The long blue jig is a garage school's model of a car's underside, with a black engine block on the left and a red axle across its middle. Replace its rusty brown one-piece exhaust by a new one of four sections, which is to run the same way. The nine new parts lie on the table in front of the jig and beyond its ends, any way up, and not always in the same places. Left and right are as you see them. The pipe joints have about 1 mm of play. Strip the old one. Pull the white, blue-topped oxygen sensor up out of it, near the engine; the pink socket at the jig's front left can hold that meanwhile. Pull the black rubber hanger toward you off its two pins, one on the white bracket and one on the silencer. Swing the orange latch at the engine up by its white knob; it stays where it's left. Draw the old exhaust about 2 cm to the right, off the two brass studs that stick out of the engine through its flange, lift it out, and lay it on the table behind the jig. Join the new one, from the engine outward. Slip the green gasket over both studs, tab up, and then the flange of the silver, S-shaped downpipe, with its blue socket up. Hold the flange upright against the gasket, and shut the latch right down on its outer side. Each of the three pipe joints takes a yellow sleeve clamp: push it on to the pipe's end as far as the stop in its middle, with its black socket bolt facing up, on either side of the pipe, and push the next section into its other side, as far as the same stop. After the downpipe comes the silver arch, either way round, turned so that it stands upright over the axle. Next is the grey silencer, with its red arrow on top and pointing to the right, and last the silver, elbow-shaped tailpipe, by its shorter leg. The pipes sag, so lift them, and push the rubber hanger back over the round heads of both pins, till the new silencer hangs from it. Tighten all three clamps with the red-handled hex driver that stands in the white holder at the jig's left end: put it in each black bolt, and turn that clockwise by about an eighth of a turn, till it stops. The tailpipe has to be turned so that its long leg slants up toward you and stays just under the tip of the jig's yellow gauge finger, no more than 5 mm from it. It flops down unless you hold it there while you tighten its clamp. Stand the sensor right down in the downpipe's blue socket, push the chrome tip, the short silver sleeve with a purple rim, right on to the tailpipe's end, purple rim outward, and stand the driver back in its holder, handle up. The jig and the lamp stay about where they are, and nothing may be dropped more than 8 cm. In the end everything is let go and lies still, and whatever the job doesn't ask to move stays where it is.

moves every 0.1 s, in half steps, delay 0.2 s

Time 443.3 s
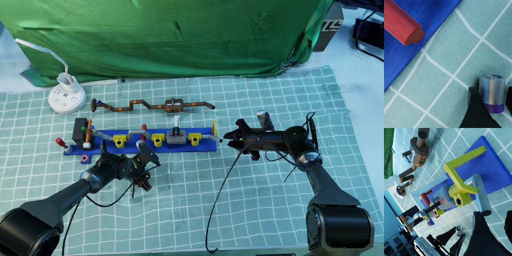C564 R532698336433567531544570444026 L463723315518597516567500426031

hold
L500500500500498500478
L500500500500500500478
L500498503502500499489
L500498500502500499489
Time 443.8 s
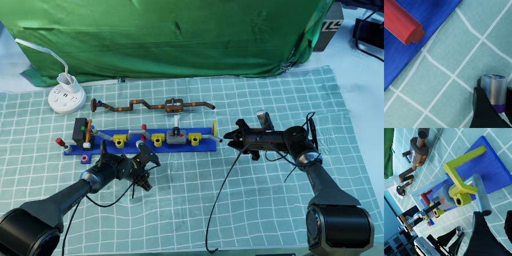C564 R532698336433567531544570444026 L463723315518597516568500427021

L500498500500500500489
L500484500
L500468500
L500454500
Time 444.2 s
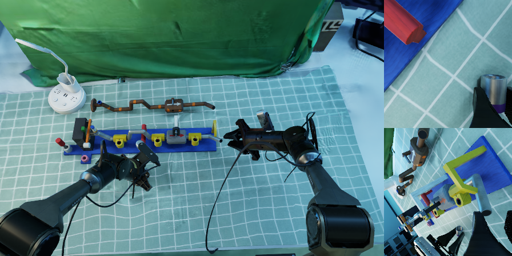C564 R532698336433567531544570444026 L463723315518597516568500427021

L501444502
L501458502
L501476502
L501486502
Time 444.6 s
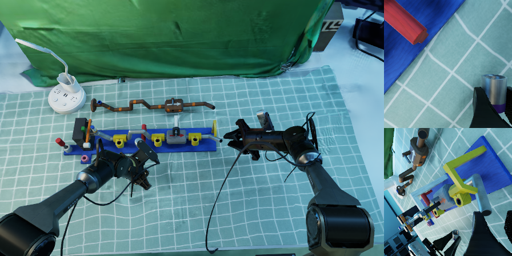C564 R532698336433567531544570444026 L463717315518597516568500427021

L501490502
L501490502
L501490502
L501490502
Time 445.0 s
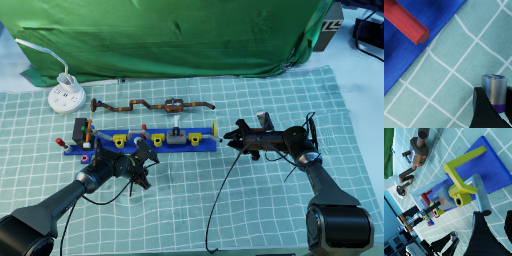C564 R532698336433567531544570444026 L463717315517597516568500427021

L501494502
hold
hold
hold
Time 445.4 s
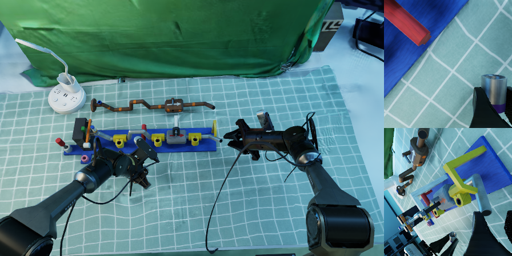C564 R532698336433567531544570444026 L463716315518597516568500427021

R498496497504494495500 L512494496498494497490
R497490495507488490500 L523488494493486493490
R498478494516476478500 L545476490484470484490
R500462493525466470500 L565468488474458477490
R501448492534458461500 L582464488467446472490
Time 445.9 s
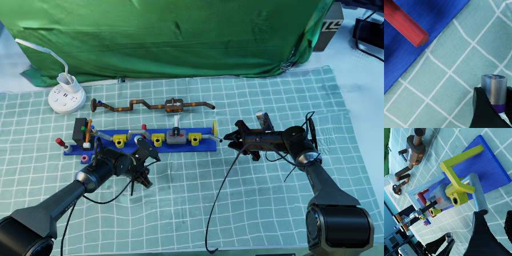C564 R532699335434570528550568447026 L466714315519597515572496431021

R503442488537454459500 L589468487461442469490
R503442488537452456500 L591472489459440468490
R505444489537452456500 L590474492458440469490
R506444488539452455508 L592476498459440470490
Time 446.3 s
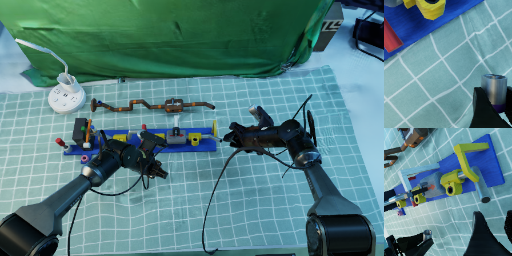C564 R532691332445580525577560478026 L481706314534594506588471463021

R506442488539452455508 L593478502459440470490
R507442490539452455516 L592480508461438469490
R506440491539452455512 L593480512459438468490
R506440491539452455517 L593482520459438468490
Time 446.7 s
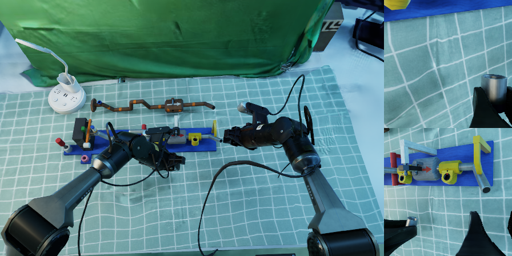C564 R532686329457586526590543507039 L494701315546589502589454497021

R507440493540452456512 L593484527462438468490
R507438493540452456517 L595486533464438467490
R507438493540452456512 L594486536464438467490
R507438493540452456518 L594488541464438467490
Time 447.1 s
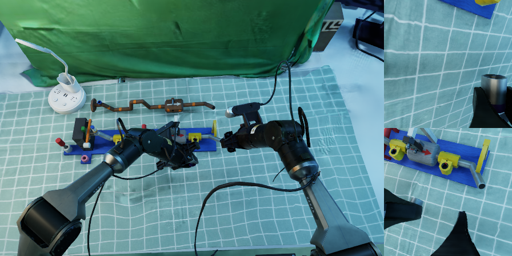C564 R532679327470590532591516539061 L508698318560580503574444536021

R507438493540452456513 L591490545463438470490
R505436494540454456517 L584494545466442470490
R505436494540454456512 L577498546469446473490
R505440494536458462514 L562502542474456477490
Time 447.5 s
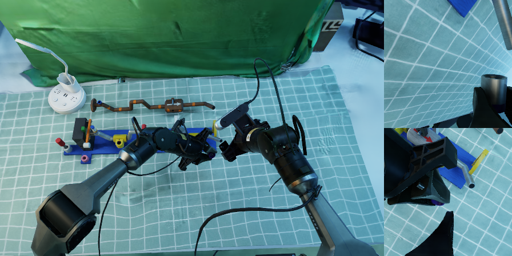C564 R533672325482589542576486564083 L523695324570571510547444568021

R505444497533464467509 L550504538479464481490
R503456498525474477506 L531510532486474488490
R504466499518482484500 L517516530491482491490
R503476500513490493500 L506518523497490495490
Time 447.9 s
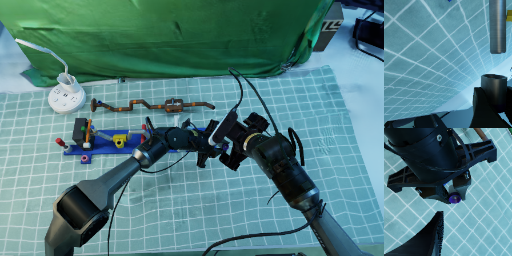C564 R533666323488585552555462574097 L531695329574565518525449582021

R501482502509496499500 L500520520498494497490
R501484502507498500500 L497516517
R502484503507500503500 L496512515
R502486503507500503500 L499510513
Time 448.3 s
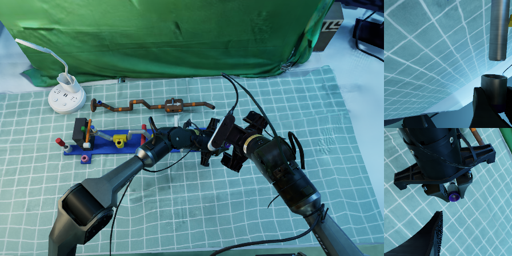C564 R533665323489584554550458575098 L532697331574564518522451584021

R500488503507500503500 L498510511
R500492503 L500510510
R500494503 L500508510
R500496503 L499506506
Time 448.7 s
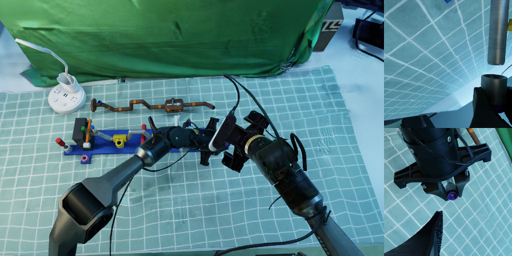C564 R534663323489582556550456575098 L532697331574564519521451584021

L500502503
hold
hold
hold
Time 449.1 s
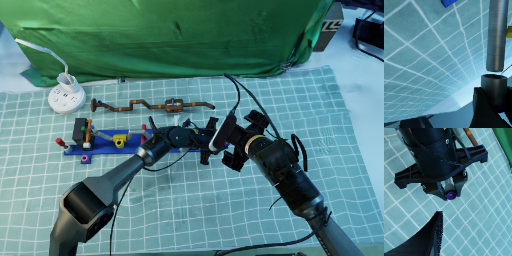C564 R533663324488582556550456574098 L532698332574564520520450584021

L498502501
hold
L500502503501500502490
L498504504
L498504501
L498504501
L497504502
L497506502
L495508503
L495508503
L495508503
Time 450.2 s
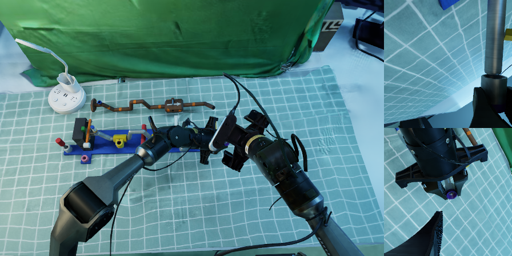C564 R533663324488582556550456574098 L531699333574564520520450584021

L497508502
L498508501
L497508502
L496506501
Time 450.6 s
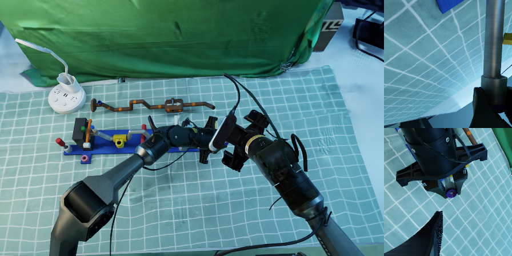C564 R533663324488582556550456574098 L531699333574564520520450584021

L496506501
L496506501
L496506501
L497506500
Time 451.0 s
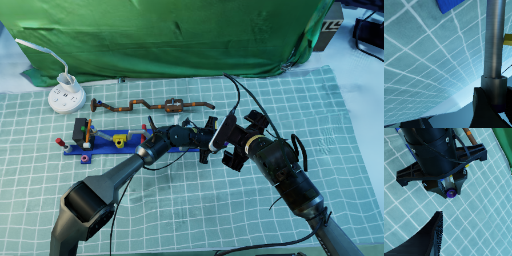C564 R533663324488582556550456574098 L531699333574564520521450584021

L497504500
L500502500
L500502500
hold
hold
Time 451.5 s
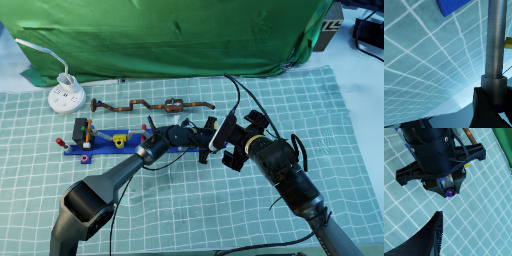C564 R533663324488582556550456574098 L530700334574564520521450584021

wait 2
L500500500
L500500503
L498506504
L495510506
L496510508
L494510509503500500490
L495508506
L496506505
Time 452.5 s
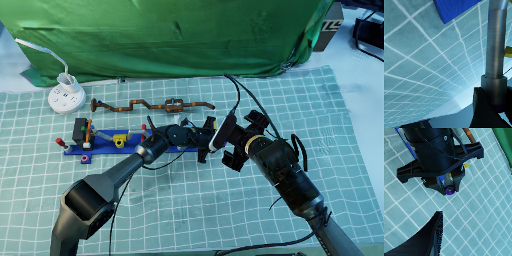C564 R533663324488582556550456574098 L529702335574564520521450584021

L500504503
hold
hold
hold
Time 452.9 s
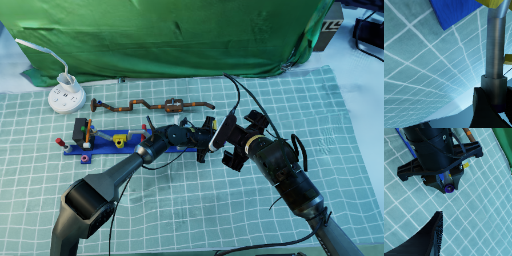C564 R533663324488582556550456574098 L529703335574564521521449584021

L502500499
L502498499501502502490
L502498499501502502508
hold
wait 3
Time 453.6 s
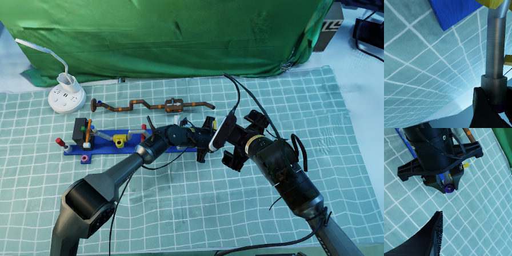C564 R533663324488582556550456574098 L529703335573565521521449583022

L500498497498500501514
L502498499500500500513
L500498497500500500507
L502500496
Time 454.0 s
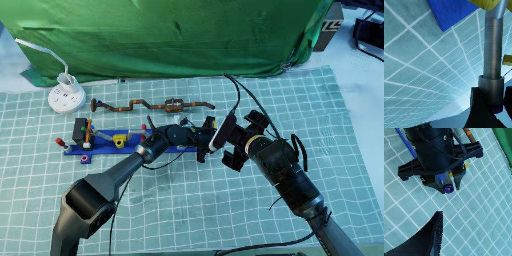C564 R533663324488582556550456574098 L529702336573565521522449583033

L502500496
hold
L494494495
L484488494
L470476489
L460462489
L460460492
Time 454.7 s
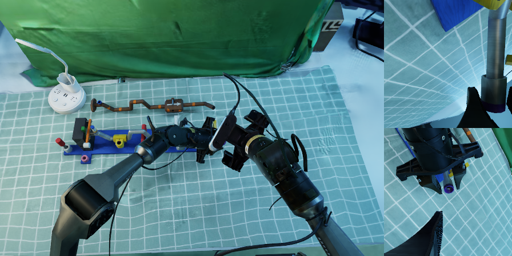C564 R533663324488582556550456574098 L528702334573566520522449583034

L464464494
L478478496
L488488497
L493492497
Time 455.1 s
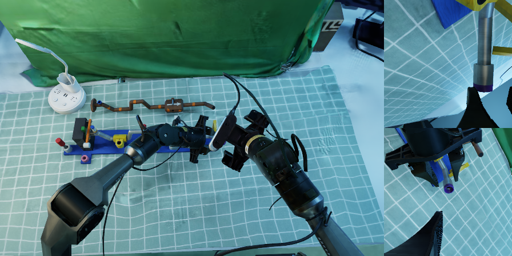C564 R533663324488582556550456574098 L523697333573565521522449583034

L493494497
L494494499
L494492499
L496494501
L496496501
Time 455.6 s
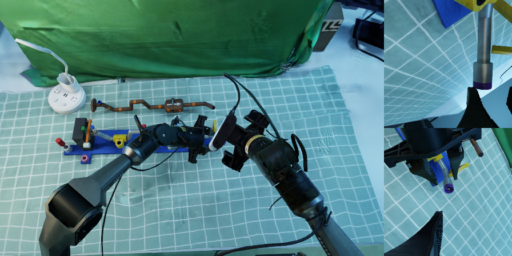C564 R533663324488582556550456574098 L522697333573565521522449583034

hold
hold
hold
hold
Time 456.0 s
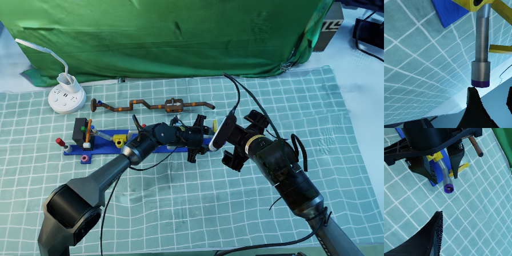C564 R533663324488582556550456574098 L522696333573565521522449583034

L501494494
L503488490
L503476480
L503468470
L505462462
L505460462
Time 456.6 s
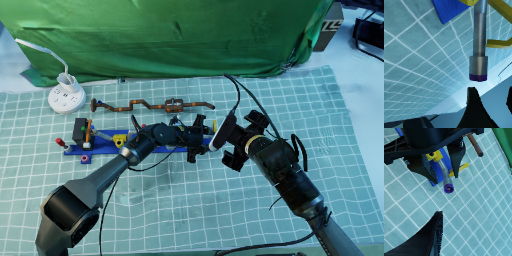C564 R533663324488582556550456574098 L522693331574564521521448583034

L505470469
L502480476
L502494486
L503500490
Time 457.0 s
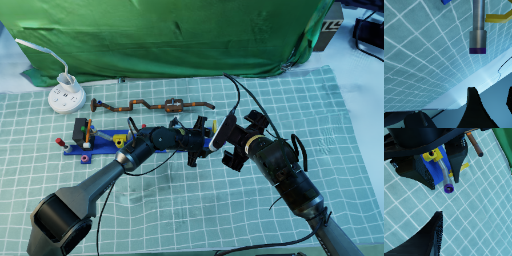C564 R533663324488582556550456574098 L522686327574564521521448583034

L503502493
L504502495
L504502495
L504502495
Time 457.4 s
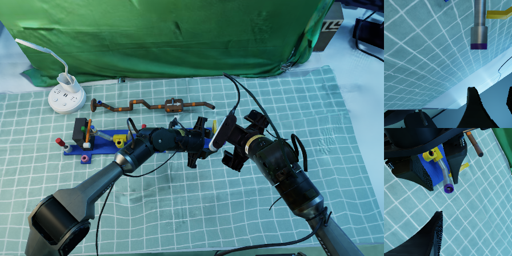C564 R533663324488582556550456574098 L522686326574564521521448583034

L502502496
hold
hold
hold
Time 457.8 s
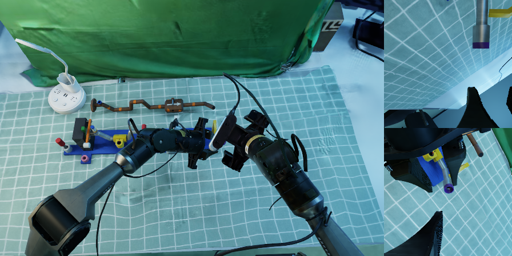C564 R533663324488582556550456574098 L522686325573565521522449583034

hold
hold
hold
hold
